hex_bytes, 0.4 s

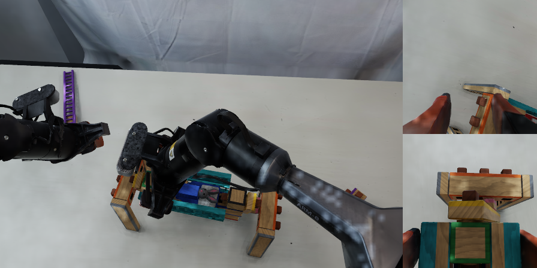R -89 539 254, -48 87 11, 20 -1 98, 79. L -219 518 323, 23 85 48, 93 -33 14, 35. Camera 758, 0 83 55, 100 0 0

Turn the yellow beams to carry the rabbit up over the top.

80189D7F38008008009B8800800800800800800A64
